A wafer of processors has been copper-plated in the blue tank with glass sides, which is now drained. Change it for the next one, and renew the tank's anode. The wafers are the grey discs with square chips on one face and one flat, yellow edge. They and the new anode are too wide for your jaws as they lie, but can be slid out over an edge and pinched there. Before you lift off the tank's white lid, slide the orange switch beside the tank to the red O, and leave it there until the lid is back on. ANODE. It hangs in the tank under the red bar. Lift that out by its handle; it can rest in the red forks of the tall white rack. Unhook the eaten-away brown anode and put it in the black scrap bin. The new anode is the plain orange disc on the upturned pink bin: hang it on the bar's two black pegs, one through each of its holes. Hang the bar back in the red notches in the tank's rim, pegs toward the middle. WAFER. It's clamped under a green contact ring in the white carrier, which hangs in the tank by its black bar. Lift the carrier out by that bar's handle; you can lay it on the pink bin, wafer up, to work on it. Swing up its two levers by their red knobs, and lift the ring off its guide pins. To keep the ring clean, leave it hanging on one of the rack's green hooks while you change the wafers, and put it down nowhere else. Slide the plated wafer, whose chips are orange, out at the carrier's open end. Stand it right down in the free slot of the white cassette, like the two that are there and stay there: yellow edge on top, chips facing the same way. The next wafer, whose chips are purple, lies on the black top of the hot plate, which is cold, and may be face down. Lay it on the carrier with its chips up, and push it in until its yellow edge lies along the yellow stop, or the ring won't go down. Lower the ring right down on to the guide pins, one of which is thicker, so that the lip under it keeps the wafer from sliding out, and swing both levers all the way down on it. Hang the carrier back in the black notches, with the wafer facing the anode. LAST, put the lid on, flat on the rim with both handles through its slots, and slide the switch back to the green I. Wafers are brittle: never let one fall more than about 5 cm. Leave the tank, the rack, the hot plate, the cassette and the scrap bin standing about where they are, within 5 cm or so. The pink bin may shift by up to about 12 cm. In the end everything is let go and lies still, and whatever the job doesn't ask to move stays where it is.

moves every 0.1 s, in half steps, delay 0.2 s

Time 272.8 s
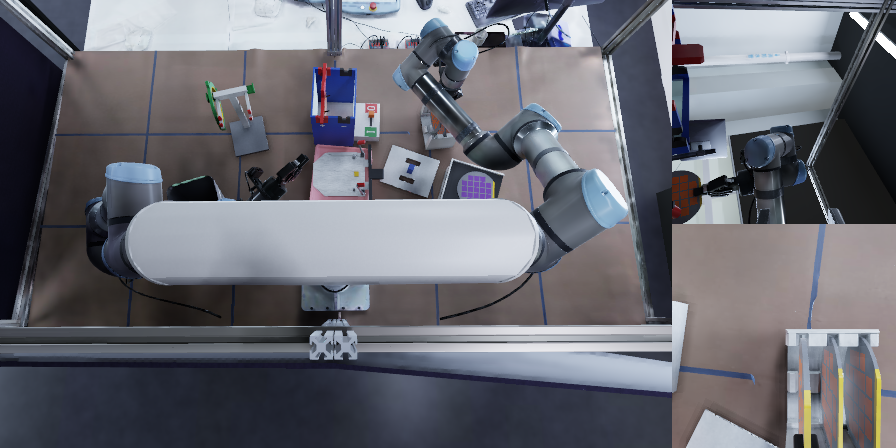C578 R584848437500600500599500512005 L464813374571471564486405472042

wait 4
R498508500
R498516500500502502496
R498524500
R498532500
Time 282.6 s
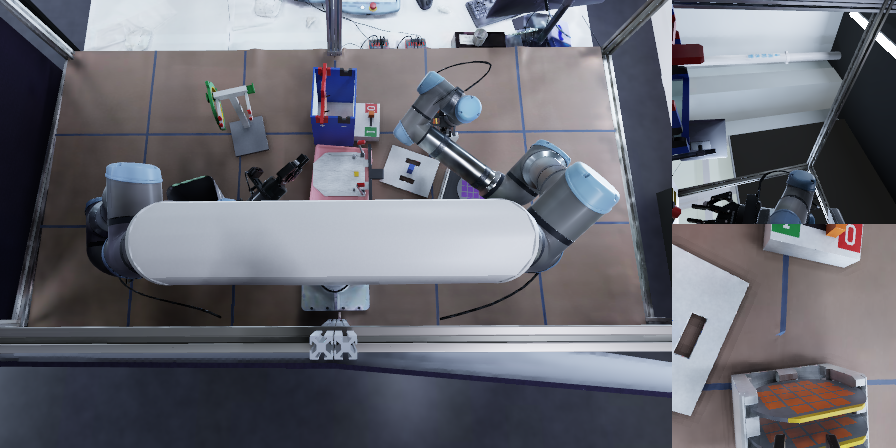C578 R585851425498593536494464593030 L464813374571471564486405472042

hold
hold
R502502498500494498500
R502500496500488496500
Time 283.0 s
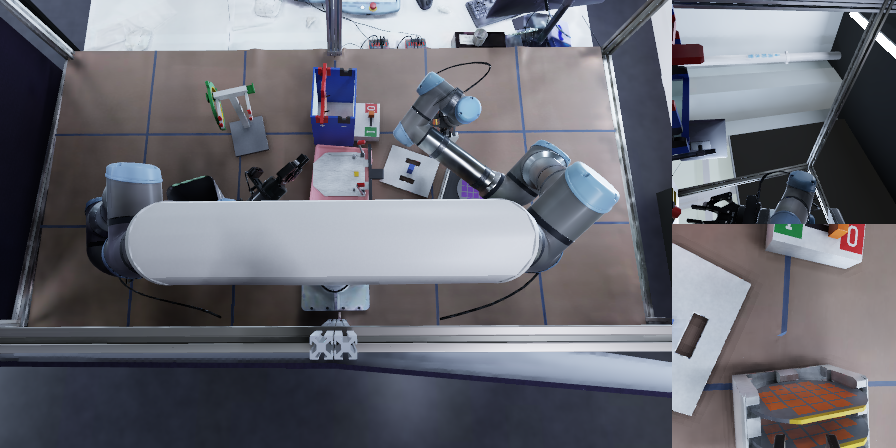C578 R584851424498593536493464593030 L464813374571471564486405472042

R504500494500480492500
R506500492500470490500
R508502488501462486500
R509502484501454484500
R511502482501446480500
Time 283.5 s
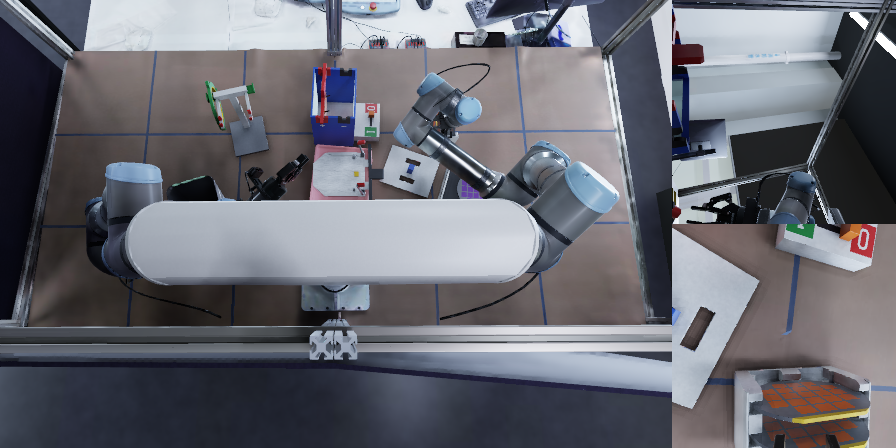C578 R585851424498593536485465592030 L464813374571471564486405472042

R511502480503438478500
R513502477503432476500
R513500475503426474500
R515500473503422472500
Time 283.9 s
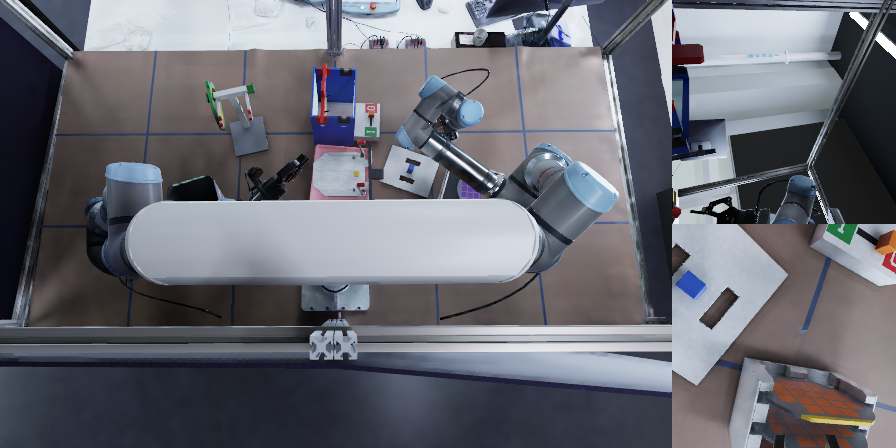C578 R586851421497593536463466586030 L464813374571471564486405472042

R515500471503418472500
R515500469503416470500
R517500469505414470500
R517500467505412470500
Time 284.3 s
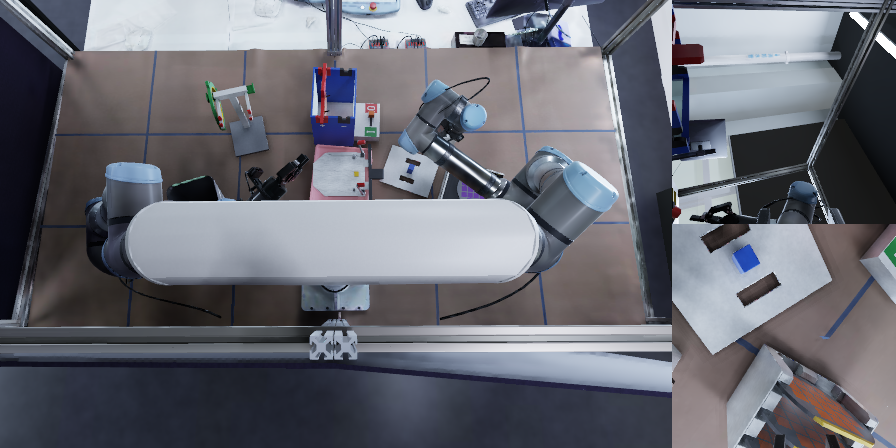C578 R588852418496593536434471569030 L464813374571471564486405472042

R517500467505410468500
R517498467505410468500
R515498469505412468500
R515498469505414470500
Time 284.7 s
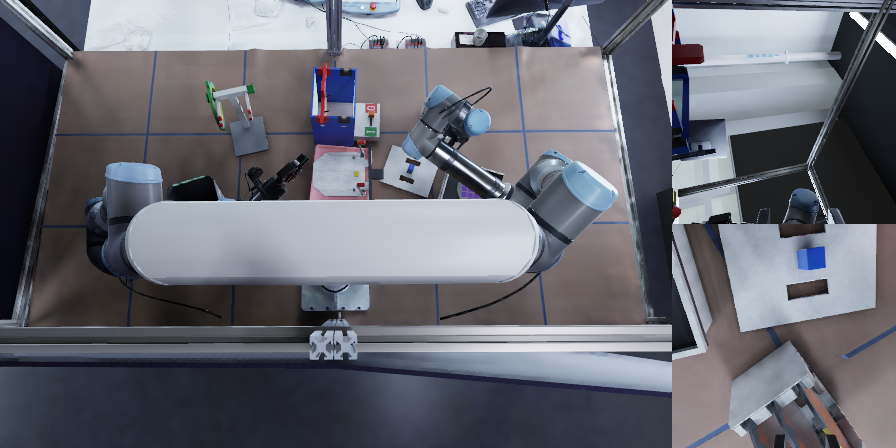C578 R589852414495593536411480540030 L464813374571471564486405472042

R515498469505416470500
R515498471505420472500
R515496471505424474500
R513496473505428476500
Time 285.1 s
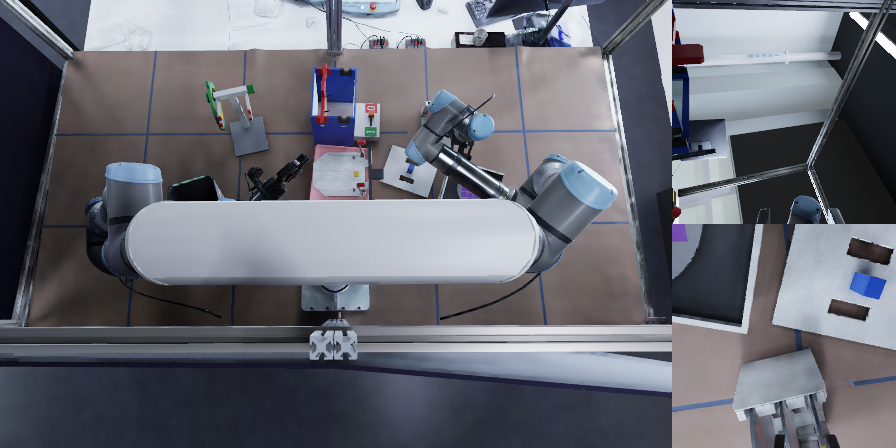C578 R591851410494593536400492505030 L464813374571471564486405472042

R511496476505434478500
R511496480503442480500
R509498482503448482500
R507498486503456484500
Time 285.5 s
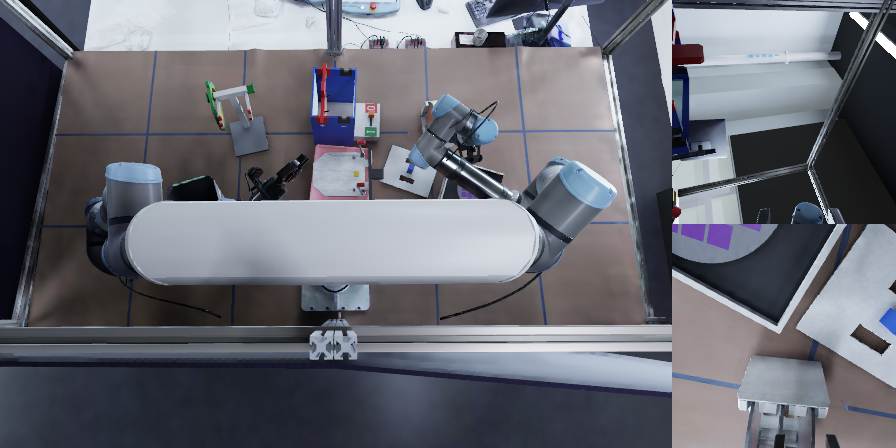C578 R593851407493593536403503475030 L464813374571471564486405472042

R506498488502466488500
R504498492502476492500
R504498496502484494500
R502498498500492496500
